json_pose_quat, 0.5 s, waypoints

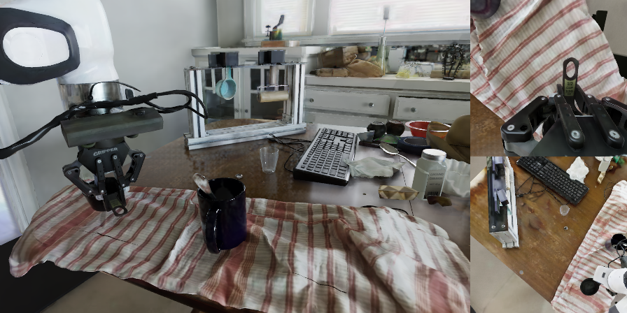R 354 -18 71, 0 0 -100, -100 -5 0, 20. Camera 290 -533 337, 51 78 -37, 83 -56 -3
{"arm": {"position": [0.354, -0.018, 0.071], "rotation": [0.000, -0.723, 0.690, -0.002], "gripper": 0.020}}

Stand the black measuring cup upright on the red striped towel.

{"arm": {"position": [0.359, -0.019, 0.049], "rotation": [0.002, -0.724, 0.690, 0.000], "gripper": 0.000}}
